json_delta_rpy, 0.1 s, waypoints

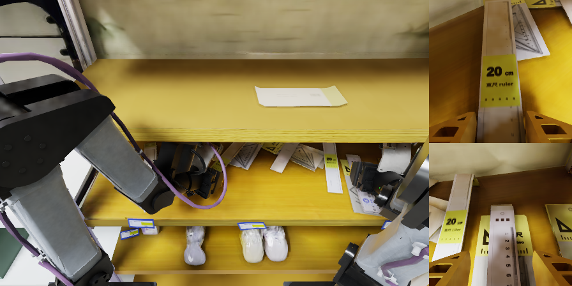R 276 -375 67, 89 -16 -43, -18 -98 -1, 45. L 300 17 33, 69 -50 -53, -59 -81 -1, 34. Camera -155 6 526, 76 1 -65, 0 -100 -1

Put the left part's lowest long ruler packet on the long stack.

{"right": {"position": {"x": 0.5, "y": -0.3, "z": -0.6}, "rotation": {"roll": -0.1, "pitch": 0.2, "yaw": 0.1}}, "left": {"position": {"x": 3.0, "y": -2.0, "z": 4.8}, "rotation": {"roll": -0.4, "pitch": -0.1, "yaw": 0.0}, "grip": 0.30}}
